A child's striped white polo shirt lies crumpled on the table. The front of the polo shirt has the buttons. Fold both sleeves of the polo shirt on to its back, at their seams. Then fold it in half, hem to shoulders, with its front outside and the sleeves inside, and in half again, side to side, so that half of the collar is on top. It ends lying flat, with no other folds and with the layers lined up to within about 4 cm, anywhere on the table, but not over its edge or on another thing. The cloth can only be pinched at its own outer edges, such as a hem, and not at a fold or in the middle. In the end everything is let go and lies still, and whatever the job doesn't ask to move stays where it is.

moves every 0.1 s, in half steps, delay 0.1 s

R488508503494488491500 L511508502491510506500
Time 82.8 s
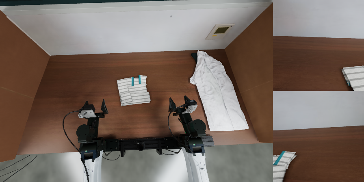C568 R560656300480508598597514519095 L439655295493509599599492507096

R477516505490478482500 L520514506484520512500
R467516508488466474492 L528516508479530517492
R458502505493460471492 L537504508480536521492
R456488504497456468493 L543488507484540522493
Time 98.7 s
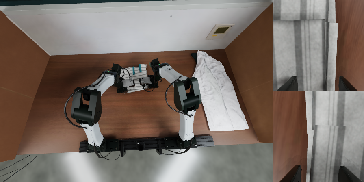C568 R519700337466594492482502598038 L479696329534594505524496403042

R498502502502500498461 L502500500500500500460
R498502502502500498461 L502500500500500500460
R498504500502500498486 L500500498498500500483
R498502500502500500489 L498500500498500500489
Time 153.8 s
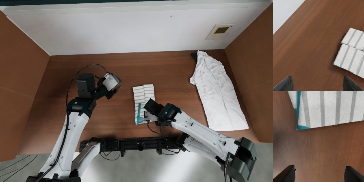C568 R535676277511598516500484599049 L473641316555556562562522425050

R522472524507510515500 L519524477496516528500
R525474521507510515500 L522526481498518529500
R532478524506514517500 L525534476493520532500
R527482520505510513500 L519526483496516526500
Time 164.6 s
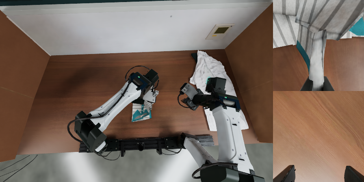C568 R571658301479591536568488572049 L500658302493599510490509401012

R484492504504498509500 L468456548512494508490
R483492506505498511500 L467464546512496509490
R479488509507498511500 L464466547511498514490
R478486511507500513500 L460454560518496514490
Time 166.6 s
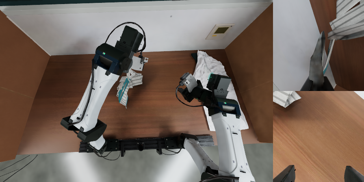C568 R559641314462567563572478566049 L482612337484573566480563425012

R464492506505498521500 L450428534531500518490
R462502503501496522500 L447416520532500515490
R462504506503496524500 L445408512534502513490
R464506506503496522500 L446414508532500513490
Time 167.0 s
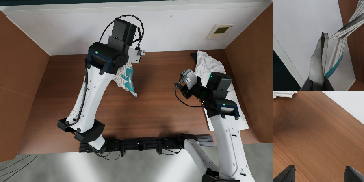C568 R555634318456555571573475564049 L478599345485557581474577441012

R464506504501496522500 L448422506527500512490
R464504506501496522500 L454426506527502512490
R466506506501498520500 L457434508525502511490
R466508506501498520500 L460432505525504509490
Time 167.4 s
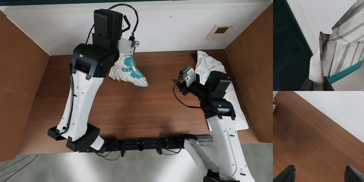C568 R551629322452544576574475562049 L472584348485540590472586457012

R466508506501498520500 L462430503525504509490
R471512507498498519500 L466434504524504507490
R480522502493498516500 L473456500516504507490
R484526502493498514500 L477464499512504506490
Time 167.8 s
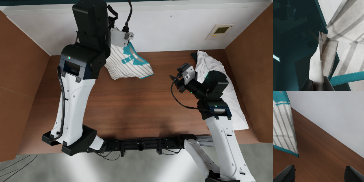C568 R547624324449535578576475561049 L469574349487528595469590470012

R482526502492498512500 L480466501511502504490
R480526502492496510500 L480462502515502501490
R482530502492498510500 L480458501516502500490
R486532503492498508500 L481462496512500499490
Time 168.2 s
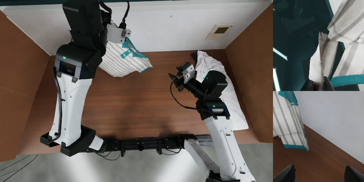C568 R545621325447529579577476560049 L467570351489522597467591476012

R488538503489498507500 L480470494510500500490
R491538504489500507500 L482466494510500500490
R491538504491500504500 L480468494510500500490
R491540504489500505500 L480466494512500499490
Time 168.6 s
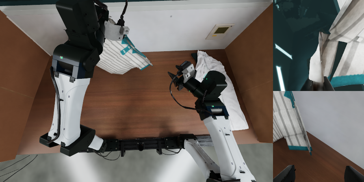C568 R544620326446526580577477560049 L466567351491518598466592480012

R493540504489500505500 L483470496510498500490
R495542503488500503500 L484476493508498498490
R497546503486500503500 L486480493506498499490
R497546503486500503500 L486482493506496499490
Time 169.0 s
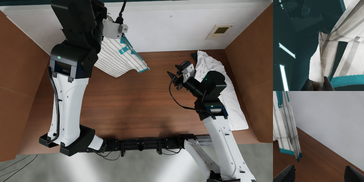C568 R543619326445524580577477560049 L466565352492515598466592483012

R497546503486500501500 L484482493506496499490
R497546503488500501500 L484484493505496497490
R497536503490500500500 L484484493505496497490
R498522502494500501500 L486486493
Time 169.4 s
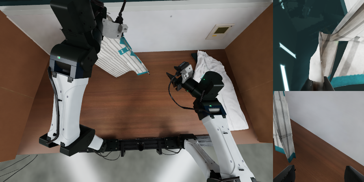C568 R542623326445527579577480561049 L465564352492515599466593483012

R500508502 L490488492
L492490492
L495494495
hold
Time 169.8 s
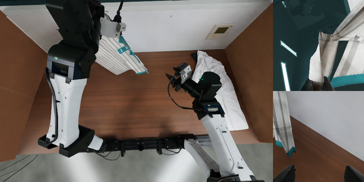C568 R542625326444528578577481561049 L464563351491513599467593485012

L498504502
L500506502
L500506502
L501506504
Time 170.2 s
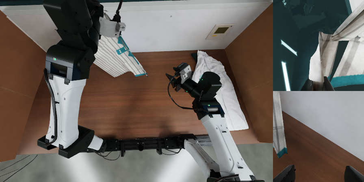C568 R542625326444528578577481561049 L464562350491512599467593485012

L501506504
L500506502
L500506502
L503506503
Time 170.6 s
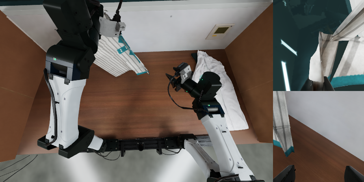C568 R542625326444528578577481561049 L464562350491512599468594485012

L500506502
L500506502
L501506504
L500506502
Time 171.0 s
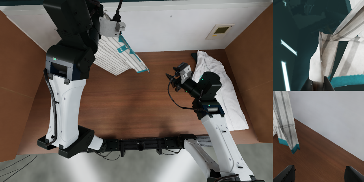C568 R542625326444528578577481561049 L464562351491512599468593485012

L500504502
L500504502
hold
hold
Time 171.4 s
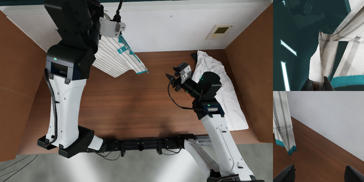C568 R542625326444528578577481561049 L464562351491513599468593485012

hold
hold
hold
hold
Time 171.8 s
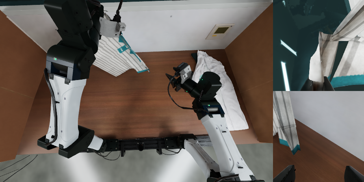C568 R542625326444528578577481561049 L464562351491513599468593485012

hold
hold
hold
hold
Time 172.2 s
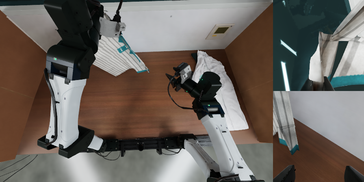C568 R542625326444528578577481561049 L464562351491513599468593485012

hold
hold
hold
hold
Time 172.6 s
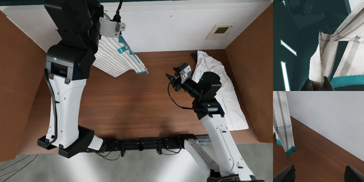C568 R542625326444528578577481561049 L464562351491513599468593485012

hold
hold
hold
hold
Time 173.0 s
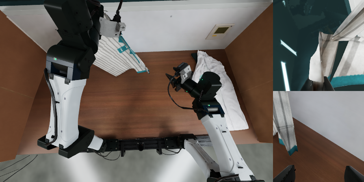C568 R542625326444528578577481561049 L464562351491513599468593485012

hold
hold
hold
hold
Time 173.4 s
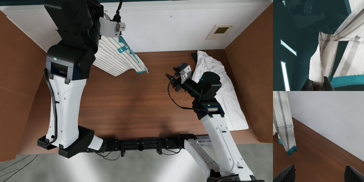C568 R542625326444528578577481561049 L464562351491513599468593485012

hold
hold
hold
hold
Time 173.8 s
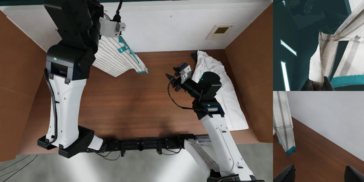C568 R542625326444528578577481561049 L464562351491513599468593485012

hold
hold
hold
hold
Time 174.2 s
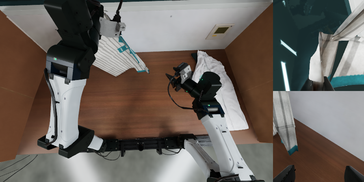C568 R542625326444528578577481561049 L464562351491513599468593485012

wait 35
R490510510491488498500
R481520523485476497500
R473518533481466498500
R469496534487460499500
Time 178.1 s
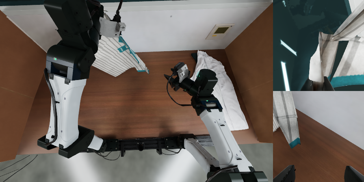C568 R541632329441536572574488566049 L464562351491513599468593485012

R466484530492456500500
R463484529494454499500
R464486531496454501500
R464486533497452503500
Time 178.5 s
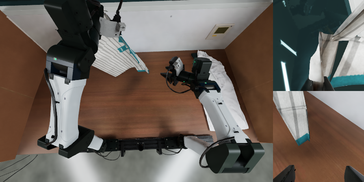C568 R536637335430547553560499580049 L464562351491513599468593485012

R466486532497452503500
R467486534497454503500
R475478524507466505500
R475478524510468506500
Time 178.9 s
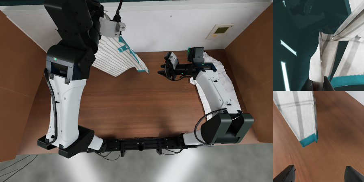C568 R532642341421553530541511590049 L464562351491513599468593485012

R476478520505468505500
R473482527503470505500
R478484519508476506500
R478480513510478508500
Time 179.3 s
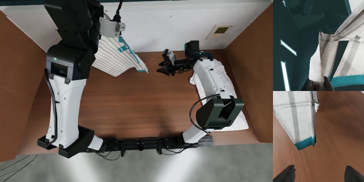C568 R530643343419555519532515593049 L464562351491513599468593485012

R478476511508480506500
R476480514506480507500
R477486515504480507500
R479488515502482508500
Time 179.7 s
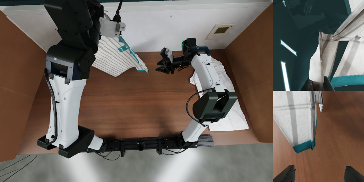C568 R529644345417555511525517595049 L464562351491513599468593485012

R481486515504482507500
R482482510506486509500
R483480508510490508500
R486478503508494508500
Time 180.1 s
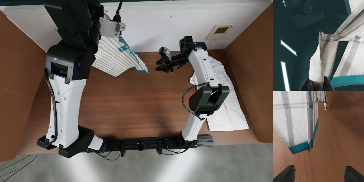C568 R528645347417556505519519596049 L464562351491513599468593485012

R486478501506496509500
R488478501504496509500
R487478499504496509500
R490480500504496507500
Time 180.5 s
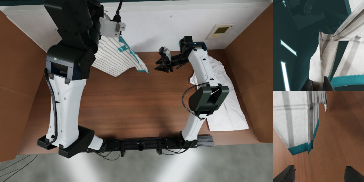C568 R527644347416554505517518597049 L464562351491513599468593485012

R492488500
R496496501
hold
R500504500
